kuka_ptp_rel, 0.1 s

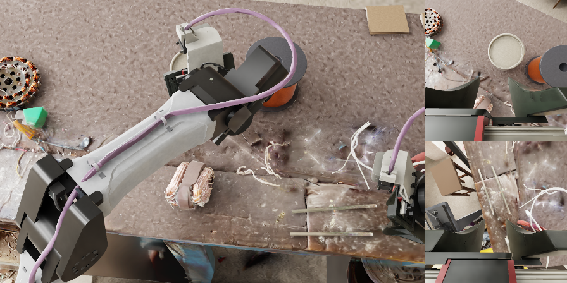R joints -17 80 52 -66 -38 -89, 217 -300 82, 14 60 -79, 95 -31 -7, 51. L joints -45 127 116 -57 -50 -58, 422 37 134, 71 36 -60, 41 -91 -6, 70. Camera -4 5 845, 43 0 -90, 0 -100 0

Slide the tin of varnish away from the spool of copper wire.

R: PTP_REL {A1 0.04, A2 0.43, A3 -0.30, A4 0.08, A5 0.06, A6 -0.94}
R: GRIP(49.8)
L: PTP_REL {A1 -0.19, A2 0.96, A3 1.09, A4 -0.59, A5 -0.08, A6 -0.32}
L: GRIP(70.2)
